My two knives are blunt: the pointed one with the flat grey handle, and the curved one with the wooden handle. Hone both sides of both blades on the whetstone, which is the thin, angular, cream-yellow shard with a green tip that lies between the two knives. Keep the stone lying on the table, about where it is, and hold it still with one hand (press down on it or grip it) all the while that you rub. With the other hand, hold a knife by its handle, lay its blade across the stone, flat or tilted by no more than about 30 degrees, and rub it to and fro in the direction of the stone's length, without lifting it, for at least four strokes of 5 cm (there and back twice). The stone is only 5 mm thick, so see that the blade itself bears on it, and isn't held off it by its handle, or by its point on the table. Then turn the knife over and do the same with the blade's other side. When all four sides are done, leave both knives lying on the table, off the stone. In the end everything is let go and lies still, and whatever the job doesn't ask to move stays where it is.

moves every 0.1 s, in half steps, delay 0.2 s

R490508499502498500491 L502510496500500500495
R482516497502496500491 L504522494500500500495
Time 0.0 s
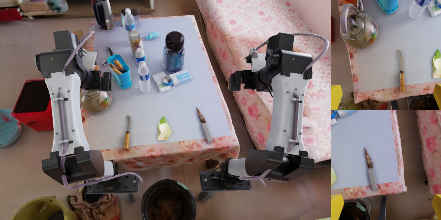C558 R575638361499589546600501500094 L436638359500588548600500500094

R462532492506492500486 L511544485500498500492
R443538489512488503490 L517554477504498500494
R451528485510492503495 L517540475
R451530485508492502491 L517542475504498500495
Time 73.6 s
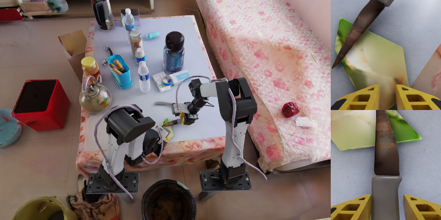C558 R523722367458590484480508598031 L501725345551564558575500434015

R524516499503500486490 L489526487492500508500
R531516526513506491490 L489526487490500507500
R536518544518510493490 L489526487490500507500
R541516556523512491490 L489526487492500508500
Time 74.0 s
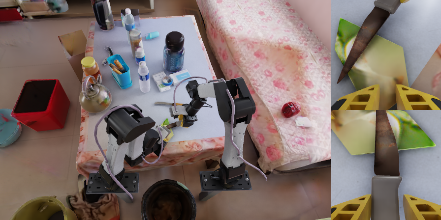C558 R522722366459590484479508597031 L501725345551564558575500434015

R545516557523514491490 L489524487492500508500
R542516544519510489490 L489526487490500507500
R538516530513508487490 L489526487490500507500
R530516502501504488490 L489524487492500508500
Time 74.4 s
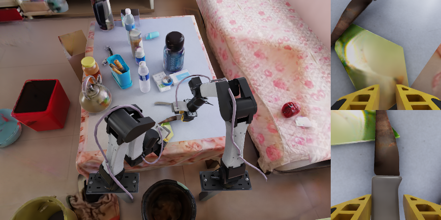C558 R524722377457590500483492598031 L501725345551564558575500434015

R527518487495504486490 L489524487492500508500
R522520463487500483490 L489524487492500508500
R517520443479498483490 L489524487492500508500
R514520431475494479490 L489524487492500508500
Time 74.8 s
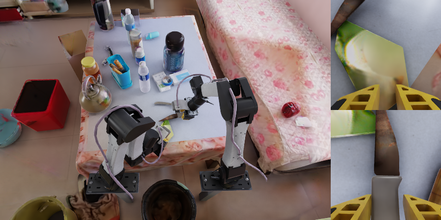C558 R524722377457590500483492598031 L501725345551564558575500434015

R510520426477490477490 L489524487492500508500
R513520445483490479490 L489526487492500508500
R516518459489494481490 L489526487492500508500
R518516465491494481490 L489526487490500507500
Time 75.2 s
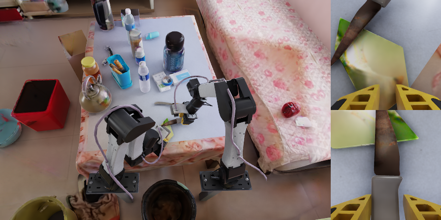C558 R522723368461591487479504598031 L501725345551564558575500434015

R516512471493496490490 L489526487490500507500
R511506479494498498490 L489526487492500508500
R514496497497504510490 L489524487492500508500
R515486511499508522490 L489526487490500507500
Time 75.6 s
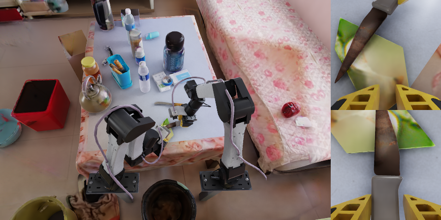C558 R522723366463592484477507597031 L501725345551564558575500434015

R514488507499508520490 L489526487492500508500
R510492501499504512490 L489524487492500508500
R506496492498502506490 L489526487490500507500
R505498488 L489526487492500508500
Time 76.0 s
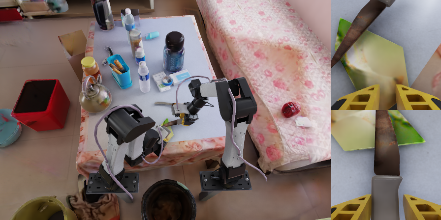C558 R523721368456588486479505598031 L501725345551564558575500434015

R507498488 L489524487492500508500
R509500488 L489526487490500507500
R507500490 L489526487490500507500
R504498494 L489524487492500508500
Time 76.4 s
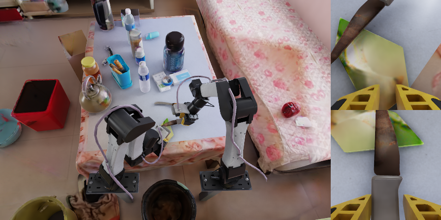C558 R523721367454588485479506598031 L501725345551564558575500434015

R504494500 L489524489492500508500
R502494502 L489524487492500508500
R502494504 L489524487492500508500
L489524487492500508500
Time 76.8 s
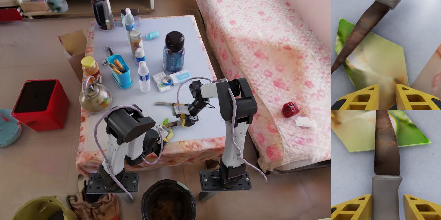C558 R523722366454588484479507598031 L501725345551564558575500434015

L489524487492500508500
L489524487492500508500
L489526487492500508500
R502494500498502502490 L500500500500500500500
R504488500496506504490 L511474513511500491500
R504486502496506506490 L515466519515500487500
R508472504487514511490 L509464517509498486500
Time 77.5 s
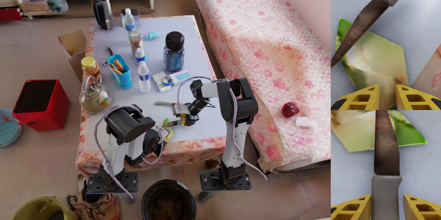C558 R524721367453587485480506598031 L501725345551563558575500434015

R514458505481520517490 L495474510501498488500
R515444515477528523490 L479458511495496480500
R511432527481530527490 L473444511490494471500
R508426529478532529490 L474432507486496463500
